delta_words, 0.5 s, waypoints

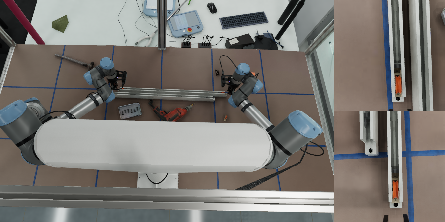R 484 1523 753, 0 100 0, 4 0 100, 22. L -342 1524 784, 0 100 0, -8 0 -100, 22. Camera 1598, 2 93 36, 100 -2 0

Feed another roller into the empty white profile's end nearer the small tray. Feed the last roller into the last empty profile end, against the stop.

R right 1 up 1 tipaway 0 open 1 L left 59 up 14 near 24 ccw 30 close 1
